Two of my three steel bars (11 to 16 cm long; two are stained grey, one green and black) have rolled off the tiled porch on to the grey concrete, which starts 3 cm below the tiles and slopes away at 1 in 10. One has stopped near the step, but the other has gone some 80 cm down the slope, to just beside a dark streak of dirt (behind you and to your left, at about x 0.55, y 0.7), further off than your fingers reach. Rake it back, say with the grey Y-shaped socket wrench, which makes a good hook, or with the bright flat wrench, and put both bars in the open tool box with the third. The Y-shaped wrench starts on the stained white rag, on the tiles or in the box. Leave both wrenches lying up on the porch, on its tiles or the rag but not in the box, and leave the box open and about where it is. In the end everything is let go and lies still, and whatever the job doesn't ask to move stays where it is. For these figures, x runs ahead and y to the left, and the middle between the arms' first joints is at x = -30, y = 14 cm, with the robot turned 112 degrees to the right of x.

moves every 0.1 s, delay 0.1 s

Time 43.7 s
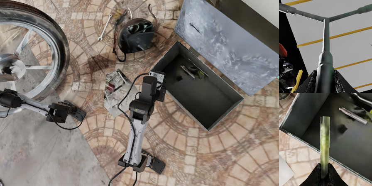C573 R477732301521584550592500462009 L296629278512402487557496582022

R579495493504529499492 L446521408538479486490
R579495489504528499492 L435529411535482484490
R573505486501526501492 L432538415531485482490
R567515486498524503492 L432545418528486479490
R546534492493517508492 L435551421525487477490
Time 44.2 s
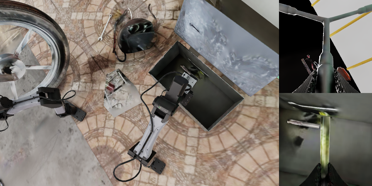C573 R507735294535586538574500433009 L278641244512415449529453584022

R528547498489512512492 L440554425523487477490
R512553502488507514492 L446558429521488476490
R504553505489504514492 L456557435519489478490
R500549504493503511492 L463558439517490479490
R500546505496503508492 L466558443515491480490
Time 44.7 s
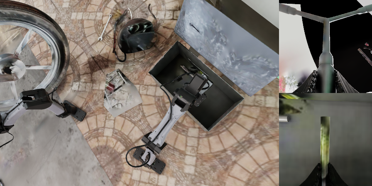C573 R515756293523596518569497427009 L255668212501436423495423564022

R500546505499503506492 L468562446514492479490
R504544509502503503492 L470564448514493479490
R506535513505503500492 L473565452513495478490
R507525515507503498492 L474564455512495479490
R508516516509503497492 L475564459511497479490
